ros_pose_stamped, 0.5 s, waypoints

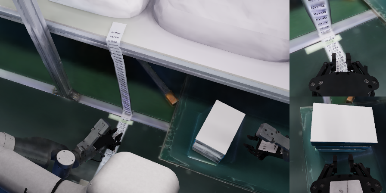R 411 -241 153, 19 71 -67, 98 -12 15, 23. L 313 202 22, 79 -34 -51, -39 -92 1, 21. Camera -62 -63 1279, 40 16 -90, 38 -93 0
right_pose: {position: {x: 0.4112, y: -0.2412, z: 0.1535}, orientation: {x: -0.665, y: -0.628, z: -0.344, w: 0.212}}
right_gripper: {position: 0.0232}
left_pose: {position: {x: 0.3126, y: 0.2023, z: 0.0217}, orientation: {x: 0.853, y: -0.168, z: 0.483, w: 0.102}}
left_gripper: {position: 0.0207}

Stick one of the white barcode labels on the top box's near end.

right_pose: {position: {x: 0.4106, y: -0.2408, z: 0.1536}, orientation: {x: -0.667, y: -0.625, z: -0.346, w: 0.210}}
right_gripper: {position: 0.0240}
left_pose: {position: {x: 0.2887, y: 0.2185, z: 0.0237}, orientation: {x: 0.852, y: -0.160, z: 0.490, w: 0.090}}
left_gripper: {position: 0.0203}
